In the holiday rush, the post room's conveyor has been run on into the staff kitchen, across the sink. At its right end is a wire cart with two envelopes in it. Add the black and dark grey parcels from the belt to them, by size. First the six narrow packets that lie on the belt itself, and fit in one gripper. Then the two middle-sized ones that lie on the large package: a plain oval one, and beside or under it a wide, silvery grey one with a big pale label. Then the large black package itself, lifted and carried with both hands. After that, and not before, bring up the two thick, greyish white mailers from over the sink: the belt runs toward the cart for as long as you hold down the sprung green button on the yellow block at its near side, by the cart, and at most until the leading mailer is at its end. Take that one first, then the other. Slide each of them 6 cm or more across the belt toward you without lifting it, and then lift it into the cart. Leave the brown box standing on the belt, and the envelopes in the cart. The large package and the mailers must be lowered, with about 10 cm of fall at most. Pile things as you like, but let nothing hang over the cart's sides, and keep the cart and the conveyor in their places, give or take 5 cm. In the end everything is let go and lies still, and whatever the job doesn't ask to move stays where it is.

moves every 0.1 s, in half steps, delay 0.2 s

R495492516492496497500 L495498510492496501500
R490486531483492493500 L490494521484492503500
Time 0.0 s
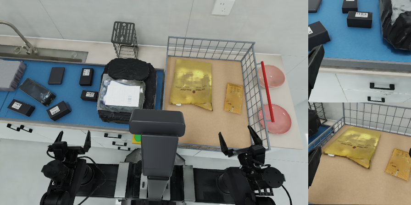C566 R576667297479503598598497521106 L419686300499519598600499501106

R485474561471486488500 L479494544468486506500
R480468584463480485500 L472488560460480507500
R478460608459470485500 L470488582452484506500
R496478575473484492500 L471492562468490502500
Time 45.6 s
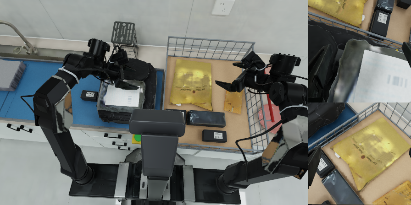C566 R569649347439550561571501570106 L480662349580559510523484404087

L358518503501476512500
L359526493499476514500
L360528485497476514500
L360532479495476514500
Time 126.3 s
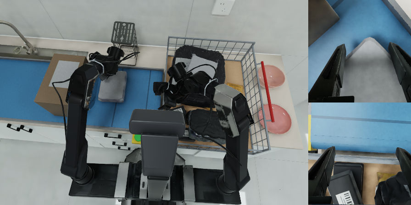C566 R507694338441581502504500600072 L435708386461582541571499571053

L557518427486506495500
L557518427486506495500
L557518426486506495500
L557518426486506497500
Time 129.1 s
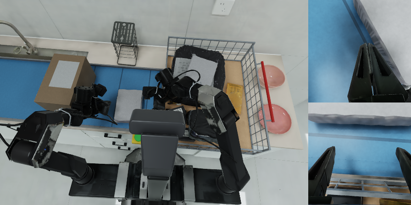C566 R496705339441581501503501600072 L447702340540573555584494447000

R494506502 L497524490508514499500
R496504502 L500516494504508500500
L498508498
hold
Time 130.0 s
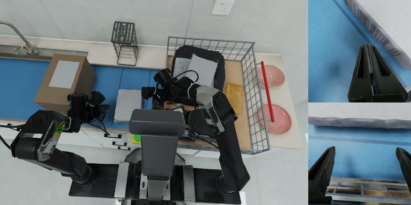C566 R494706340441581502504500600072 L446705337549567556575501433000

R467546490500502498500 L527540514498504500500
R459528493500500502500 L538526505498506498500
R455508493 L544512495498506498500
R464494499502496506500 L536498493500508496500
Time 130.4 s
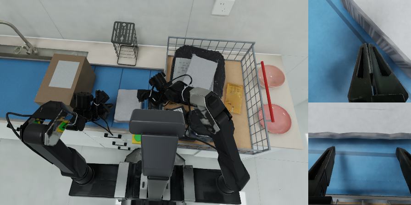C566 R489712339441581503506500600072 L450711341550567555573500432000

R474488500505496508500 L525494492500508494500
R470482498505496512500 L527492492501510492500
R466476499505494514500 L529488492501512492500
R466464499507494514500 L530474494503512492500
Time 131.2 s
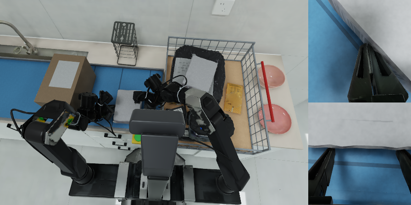C566 R486713338442582501505502600072 L452712339549569553574499432000

R468440504509496515500 L530452498507512489500
R468454502507496514500 L530468496505512492500
R468464502507496514500 L532476496503512492500
R468468500507496514500 L530482496503512492500
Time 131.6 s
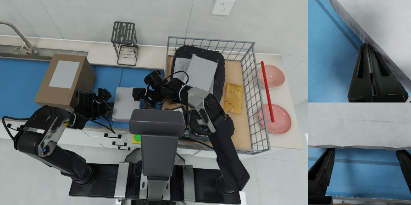C566 R486707338442582502504501600072 L452705340549568554574500432000

R468470500507496515500 L530484494503512492500
R468470500507496515500 L530484494503512490500
R468470500507496515500 L530484496503512490500
R468470500507496514500 L530484494503512492500
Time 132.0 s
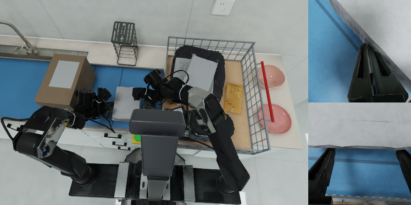C566 R486706338442582502504501600072 L453705340549568554574500432000

R468470500507496514500 L530484494503512492500
R479458508507496515500 L542472503503512490500
R489446513507494515500 L555458512505512490500
R512426529507496517500 L579434530509516487500
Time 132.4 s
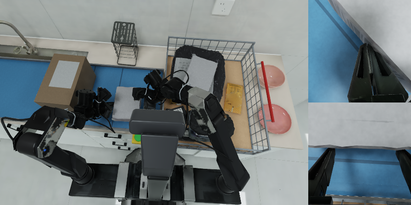C566 R486706338442582501504501600072 L453705340549569553574500432000

R529410542507500519500 L593416541513520485500
R544398549508506527500 L608402552516528479500
R548392549510512531500 L614400553520532474500
R555392544513518535500 L622404549522540470500
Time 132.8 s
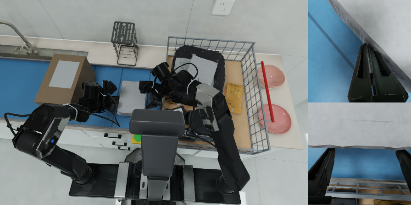C566 R495698344441581502507503600072 L462696346553566553571500430000

R559392538515520539500 L624410543522544468500
R565394533517520539500 L629418534520544466500
R571396531519520537500 L633426528518544467500
R576402526521518533500 L638434516512542471500
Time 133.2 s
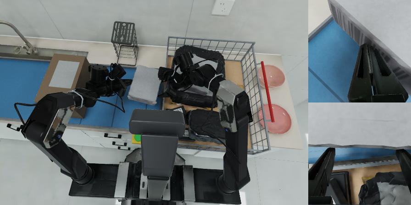C566 R510685352431571513522503597073 L479680359571549551558500418000

R584406526520516529500 L641442507508538475500
R590416523518508521500 L646448497505530482500
R596424523515502515500 L650456489501522488500
R602438518513498511500 L655468478500518494500
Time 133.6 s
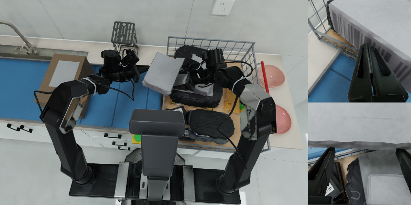C566 R529674356425560527536504593073 L499667368586531541543501410000

R604446516513496509500 L656474472500516496500
R601464512511496507500 L656490466498516496500
R599478511509496507500 L654504464496516496500
R573500509507496508500 L629526460496516496500
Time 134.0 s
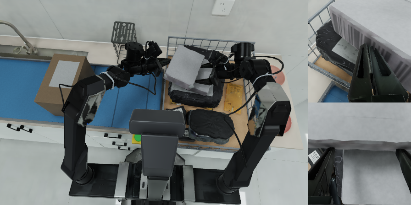C566 R551667358423557530538502593073 L522661371587528540541502409000

R549516508507496508500 L603540458498516498500
R514522503507496508500 L571546457496514498500
R496520500505496508500 L553548454496514498500
R484504499507494508500 L541536453494516500500
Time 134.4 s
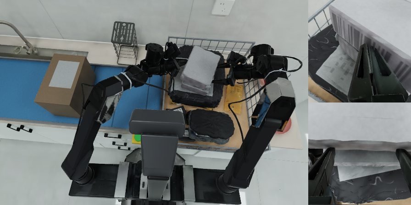C566 R567671360423557530538502593073 L538665373588528539540501409000

R484490499506494506500 L538524451494516500500
R490490497504496504500 L525520466494510502500
R496492498502498504500 L515518481496506502500
R510492493502500502500 L498518494496502502500
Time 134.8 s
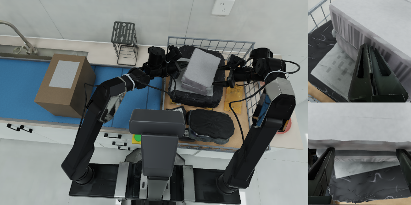C566 R568675360423557531538501592073 L539669373588528540541501409000

R523494488500502502500 L481516507496500502500
R521494490 L485506507
R514496497 L492502505
R504494498
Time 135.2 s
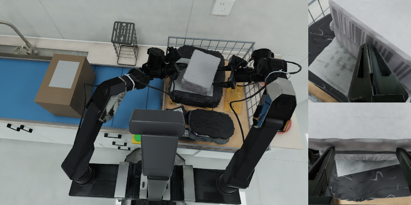C566 R570674359423556530538502593073 L538672373587530538540500408000

R502496498 L500496498
R502496498
R502496500
R502498500
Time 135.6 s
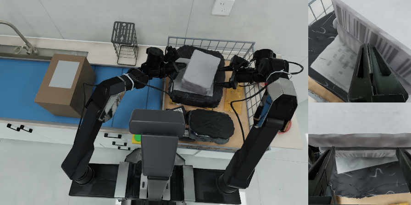C566 R571674359423556531538502592073 L537672374587530539541500409000

R502498500
hold
hold
hold
hold
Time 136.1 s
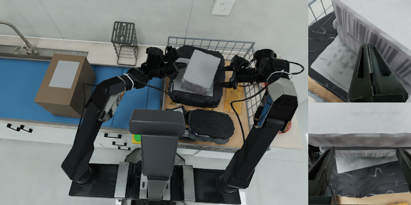C566 R571674358423556531538502592073 L537672374587530538540500409000

R512488495502504500500 L485490493
R523474490502510502500 L473480488
R545454485504518506534 L448464482500498500540
R557444482504524506534 L430456479502498500540
R565444479502528506520 L422454478502498500540
R563442479505526508500 L422458480500498500540
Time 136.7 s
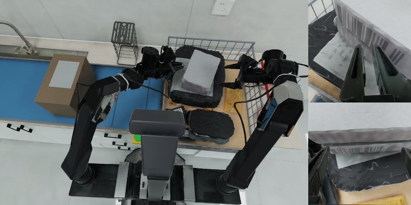C566 R577668357424553539545500589094 L531668370587530538540499408020

R549456486502520506500 L441472484500500502540
R535472491500516502500 L459482491500500502540
R516488495500508502500 L480494496500498500532
R506494498 L492504501498498502517
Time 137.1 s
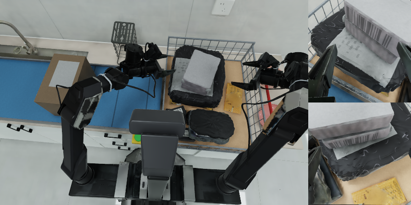C566 R587658353429549551558500581105 L518659367588529538540500408081

L498506502498500502506
L498504502
L498502504
L500502504
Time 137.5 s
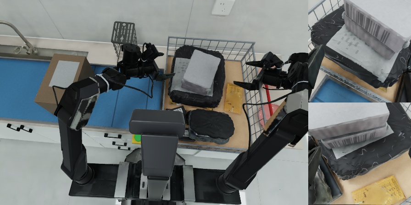C566 R589657353430548553560500580105 L517659366587531538540499408105

hold
hold
hold
hold
hold
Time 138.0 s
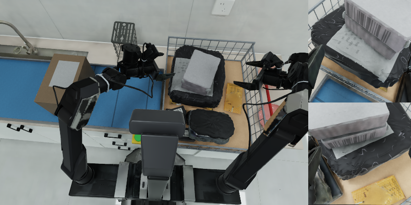C566 R589657353430548553560500580105 L517660366587531538540499409105

hold
hold
hold
hold
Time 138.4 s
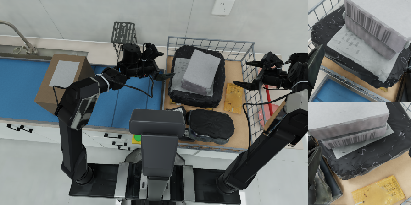C566 R589657353430548553560500580105 L517659366587531538540499409105

hold
hold
hold
hold
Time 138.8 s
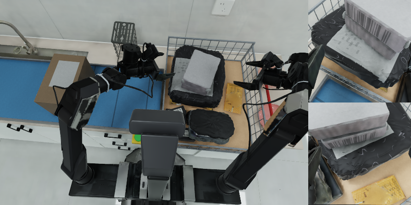C566 R589657353430548553560500580105 L517659366587531538540499409105

hold
hold
hold
hold
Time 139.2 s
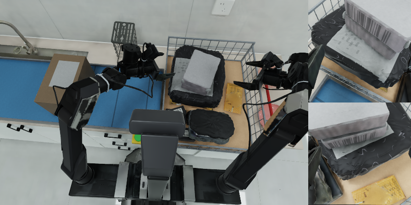C566 R589657353430548553560500580105 L517659366587531538540499409105

done
